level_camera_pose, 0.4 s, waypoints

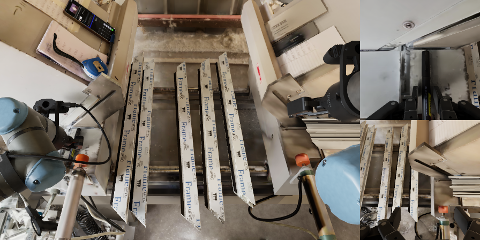R 305 458 368, -3 88 47, 100 1 3, 87. L -322 698 417, 6 94 35, 100 -7 -1, 29. Camera 975, 1 80 60, 100 -2 0
R576614342497588547600501503087 L420674354506594535600493499029

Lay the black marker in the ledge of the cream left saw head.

R576614342497588547600501503088 L420674354507594534600493499029
